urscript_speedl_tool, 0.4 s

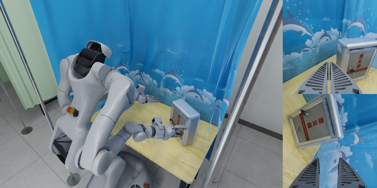R 262 798 749, 84 39 38, 44 -90 -4, 62. L 128 793 1072, 92 35 19, 20 -1 -98, 6. Camera 1050, 0 56 83, 100 0 0

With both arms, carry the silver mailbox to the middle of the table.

speedl(in_tool([0.001, 0.001, 0.062, -0.12, -0.12, -0.43]), a=5) # right
rq_move(126) # right
speedl(in_tool([0.016, 0.017, 0.136, -0.40, 0.02, 0.15]), a=5) # left
rq_move(255) # left
